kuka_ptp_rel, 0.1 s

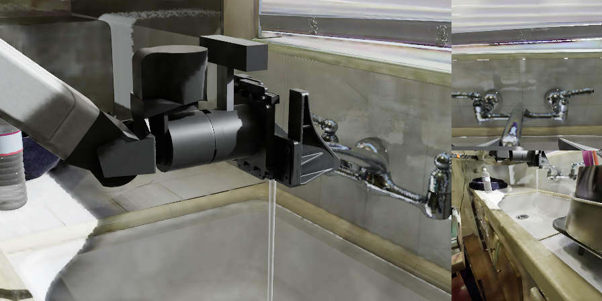R joints -10 118 78 39 -10 0, 608 -79 193, 100 -1 -1, -1 -100 0, 73. Camera 152 -616 412, 51 81 -29, 84 -54 0

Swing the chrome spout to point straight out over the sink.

PTP_REL {A1 0.33, A2 -0.98, A3 -1.18, A4 0.41, A5 0.12, A6 -0.01}
GRIP(72.8)
